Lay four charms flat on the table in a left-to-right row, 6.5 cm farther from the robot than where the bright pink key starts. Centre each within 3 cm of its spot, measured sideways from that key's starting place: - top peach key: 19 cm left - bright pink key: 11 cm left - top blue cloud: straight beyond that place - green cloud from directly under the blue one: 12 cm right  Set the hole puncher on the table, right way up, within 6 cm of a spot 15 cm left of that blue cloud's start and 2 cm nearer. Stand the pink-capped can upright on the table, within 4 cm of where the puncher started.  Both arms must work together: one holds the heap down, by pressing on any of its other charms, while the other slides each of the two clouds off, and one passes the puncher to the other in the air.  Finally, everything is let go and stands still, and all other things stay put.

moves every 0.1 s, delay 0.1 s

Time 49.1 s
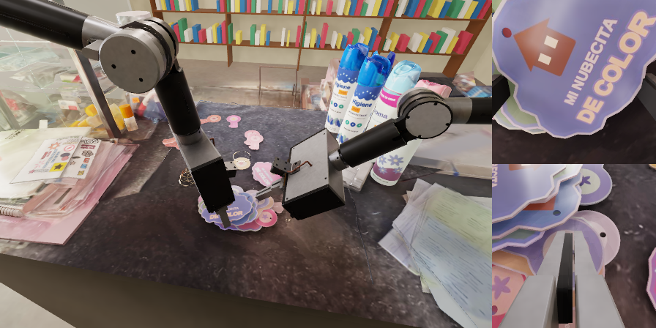C541 R502592326431570517523499597000e637519288 L483593318517598497542490410071e385491312 E509541

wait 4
L498497500
L497495500
L488496502501500502490
L480497503501500504490
L475497503501500505490
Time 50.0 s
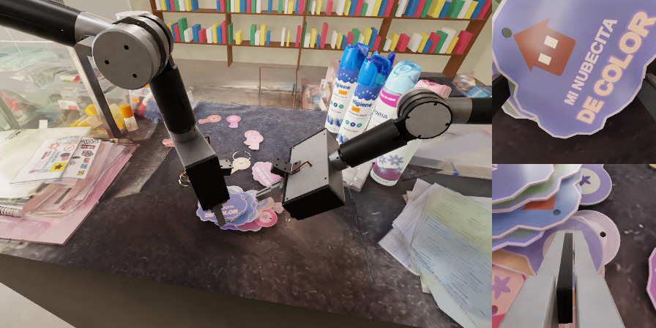C541 R502592326431570517523499597000e637519288 L479592318515599498543491410071e383491312 E509541

L472498504501500506490
L471498504501500506490
L472498504501500505490e484503498
L484498502e489504500
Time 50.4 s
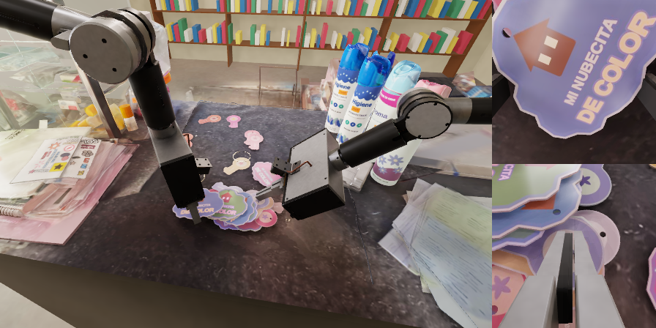C541 R502592326431570517523499597000e637519288 L467591320506600499543496410071e379490310 E509541

L496499500
hold
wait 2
L501490514
L502481528
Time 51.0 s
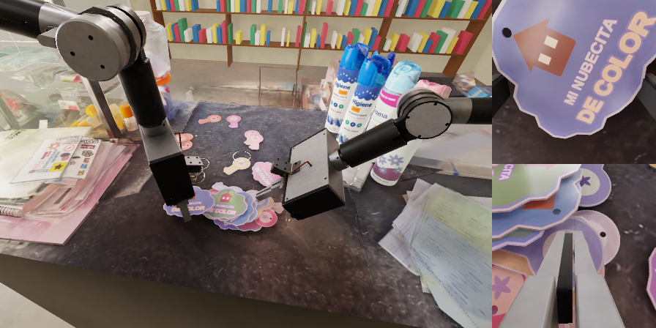C541 R502592326431570517523499597000e637519288 L464590321505600500543498410071e376491310 E509541

L509481539
L515485545502500499490
L523494549503500499490
R500500500 L528501551504501499490
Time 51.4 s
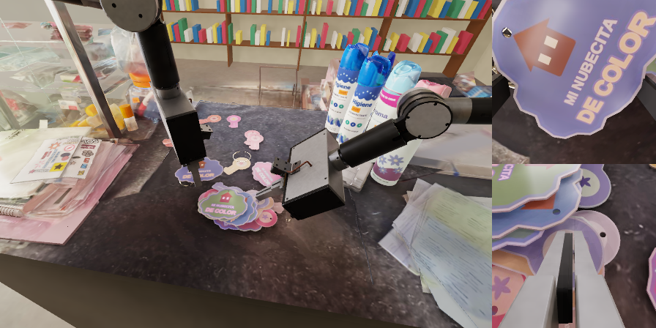C541 R502592326431570517523499597000e637519288 L469583338506600502543499410071e381493313 E509541

L531505551504501498490
L531505551504501498490
L531505551504501499490
L532506550504501499490
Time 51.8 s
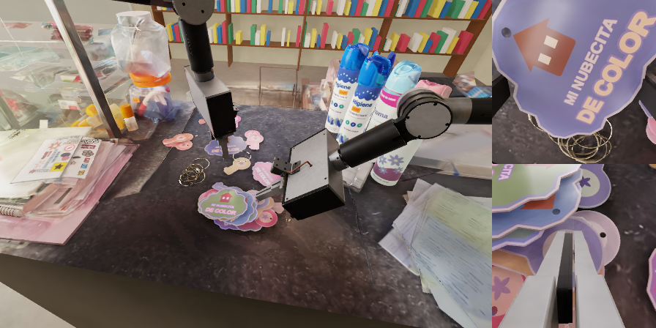C541 R502592326431570517523499597000e637519288 L482584360509599508541504409071e395498319 E509541

L532506550504501499490
L531506551504501499490
L532506551504501498490
L532507550503501498490
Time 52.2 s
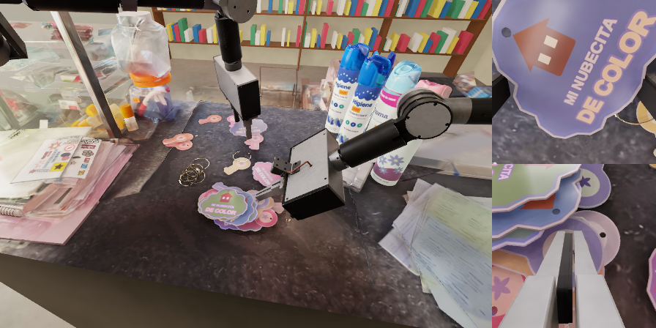C541 R502592326431570517523499597000e637519288 L496586383511598514540509409071e413507324 E509541

L531507549503501499490
L532507548504501499490
L524515534503501499490
L515524518
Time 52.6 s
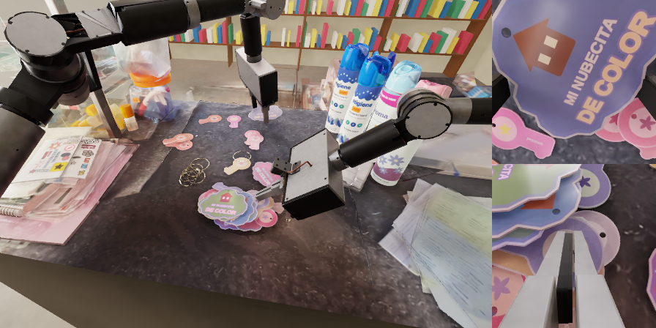C541 R502592326431570517523499597000e637519288 L508588403513597520538514408071e434522326 E509541

L506520507
L502514501
L500506500500500500514
L499501500500500500512
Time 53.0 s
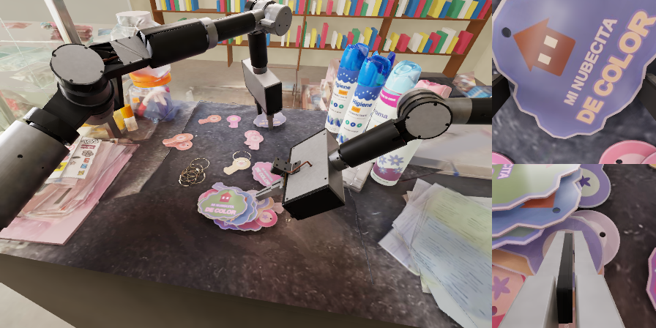C541 R502592326431570517523499597000e637519288 L511595406514597520537513408075e440529326 E509541

L499500500500500500505
hold
hold
hold
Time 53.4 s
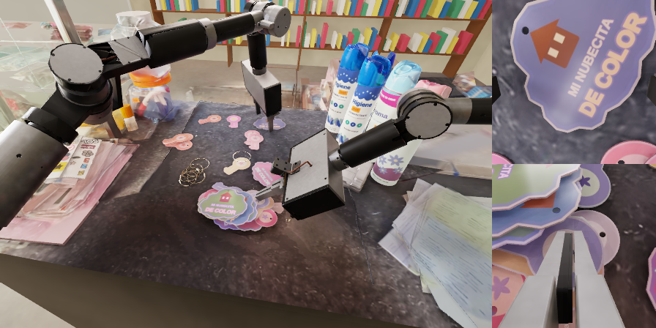C541 R502592326431570517523499597000e637519288 L510596406514597520537513408083e439529327 E509541

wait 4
L500486499
L500473498
L493477480499502499500
L486487460497505499500
L476489448496506500500
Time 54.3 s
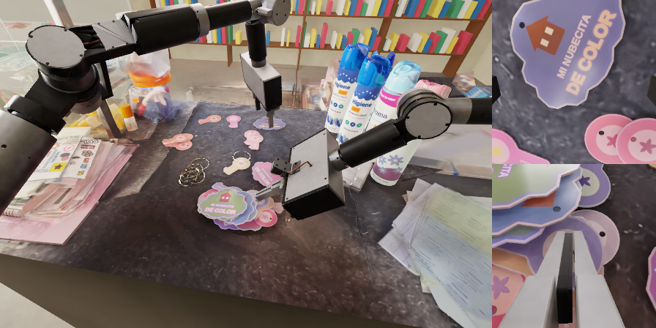C541 R502592326431570517523499597000e637519288 L509590400514597518536512407083e433522326 E509541

L476491443495506500500
L476491441495507499500
L477492441496506499500
L476492441495506499500
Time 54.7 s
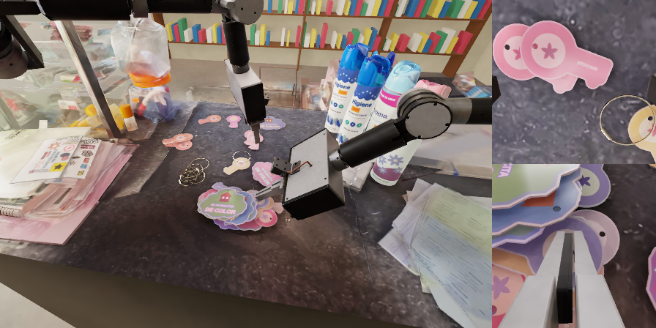C541 R502592326431570517523499597000e637519288 L499587376515598509527505404083e410508326 E509541

L476492441495507499500
R500500500 L477493441495507500500
L477494441495506500500
L478496441497504499500
